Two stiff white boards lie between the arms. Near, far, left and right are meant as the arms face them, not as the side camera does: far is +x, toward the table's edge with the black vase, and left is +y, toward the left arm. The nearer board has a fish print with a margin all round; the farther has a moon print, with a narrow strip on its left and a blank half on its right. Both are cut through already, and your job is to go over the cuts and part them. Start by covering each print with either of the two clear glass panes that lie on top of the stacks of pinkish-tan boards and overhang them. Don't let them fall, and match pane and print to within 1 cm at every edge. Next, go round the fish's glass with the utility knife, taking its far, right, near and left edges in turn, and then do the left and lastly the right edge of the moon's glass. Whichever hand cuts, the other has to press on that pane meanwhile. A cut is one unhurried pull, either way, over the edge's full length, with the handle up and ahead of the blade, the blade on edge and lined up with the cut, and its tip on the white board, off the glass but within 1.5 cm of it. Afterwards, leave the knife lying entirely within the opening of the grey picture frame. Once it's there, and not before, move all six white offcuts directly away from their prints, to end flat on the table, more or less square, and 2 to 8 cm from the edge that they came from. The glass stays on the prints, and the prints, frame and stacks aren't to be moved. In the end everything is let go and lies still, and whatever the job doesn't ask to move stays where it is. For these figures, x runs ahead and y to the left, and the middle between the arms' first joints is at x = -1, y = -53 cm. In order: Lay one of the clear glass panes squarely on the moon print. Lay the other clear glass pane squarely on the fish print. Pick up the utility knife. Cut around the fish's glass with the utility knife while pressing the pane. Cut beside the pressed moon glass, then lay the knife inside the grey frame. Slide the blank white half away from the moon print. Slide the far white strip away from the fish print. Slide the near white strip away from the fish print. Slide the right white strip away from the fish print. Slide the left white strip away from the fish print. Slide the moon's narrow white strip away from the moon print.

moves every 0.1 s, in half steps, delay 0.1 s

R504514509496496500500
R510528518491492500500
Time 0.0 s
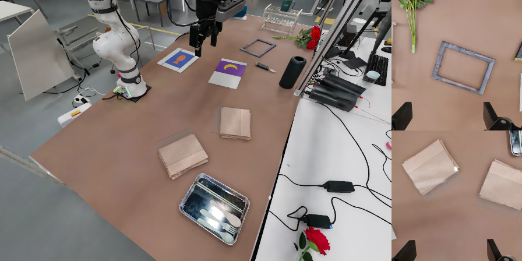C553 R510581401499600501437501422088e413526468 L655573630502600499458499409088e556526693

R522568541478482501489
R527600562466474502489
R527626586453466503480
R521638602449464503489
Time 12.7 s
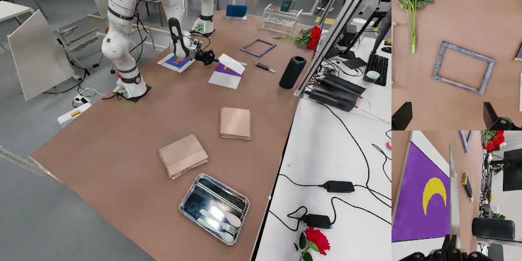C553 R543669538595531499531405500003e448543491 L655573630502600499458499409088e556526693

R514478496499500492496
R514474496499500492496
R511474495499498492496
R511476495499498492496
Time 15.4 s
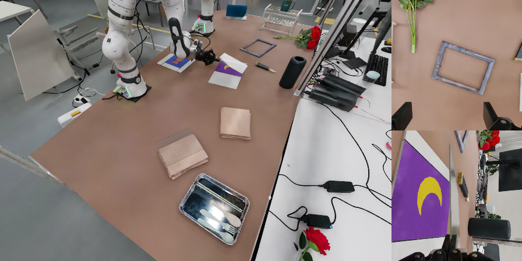C553 R544668537596528500528404500003e448543492 L655573630502600499458499409088e556526693

R492544517502488504496
R495548518501490508496
R497552519500492511496
R504548518499494513496
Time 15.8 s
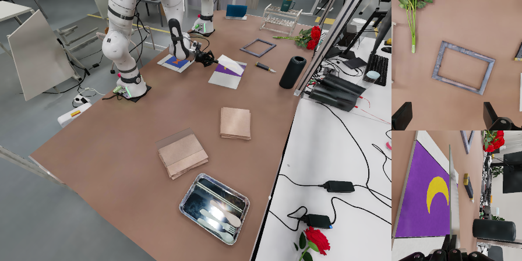C553 R541671537595531502531405501003e448544492 L655573630502600499458499409088e556526693

R505548517499494518496e519518503
R507546516500494520496e516514502
R511542515499494522496
R506542515497494523496
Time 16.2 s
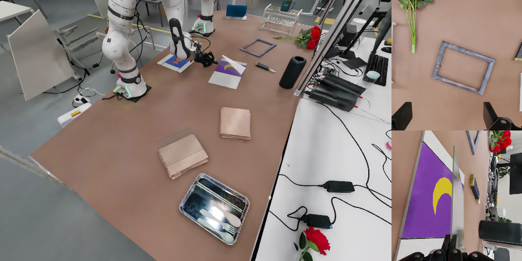C553 R542673537593535503535406500004e448543492 L655573630502600499458499409088e556526693

R502542514495496524496
R499542513494496522495
R497542512495496519495
R496542511495496518495
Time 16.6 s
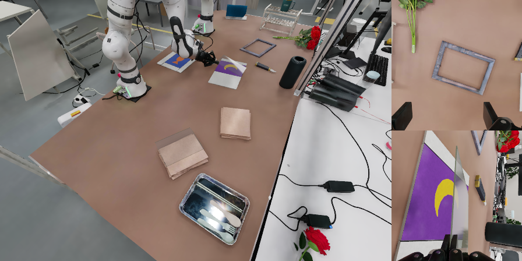C553 R543673538591541504541409499005e447543491 L655573630502600499458499409088e556526693

R495544509496496515495
R495544509495496513495
R495544509495496513495
R494542507494498511494
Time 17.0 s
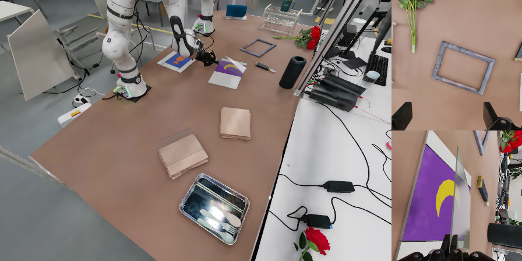C553 R543673538590543504543410500005e447542491 L655573630502600499458499409088e556526693

R496538506497498508494
R498534505
R502526504
R503514503
